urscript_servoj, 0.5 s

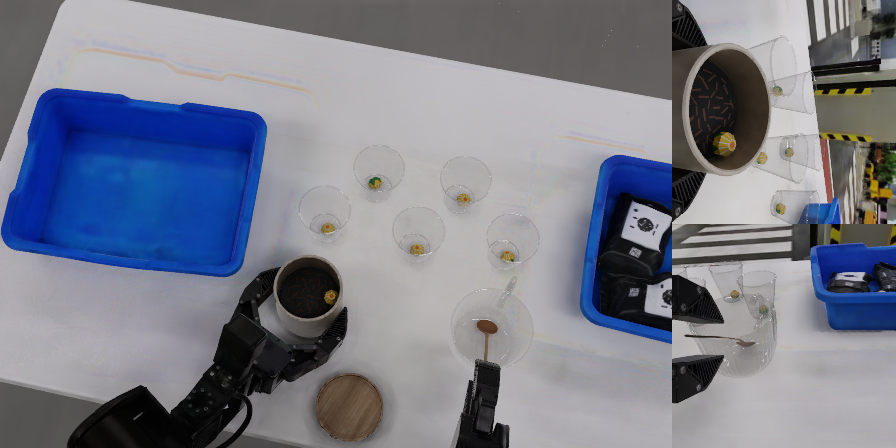R joints 10 -19 51 -119 -84 -56 -48, 374 -105 99, 76 -3 -65, -65 3 -76, 29. L joints 3 32 -37 -89 25 -7 8, 460 118 28, 86 -39 -34, -41 -91 0, 89. Camera 149 24 1138, 34 8 -94, 22 -98 0
servoj([0.1681, -0.3335, 0.8965, -2.0698, -1.4579, -0.9815, -0.8400]) # right
rq_move(183) # right
servoj([0.0440, 0.5614, -0.6486, -1.5452, 0.4436, -0.1204, 0.1478]) # left
rq_move(37) # left

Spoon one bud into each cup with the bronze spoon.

servoj([0.1608, -0.3431, 0.9067, -2.0762, -1.4612, -0.9858, -0.8457]) # right
rq_move(182) # right
rq_move(139) # left
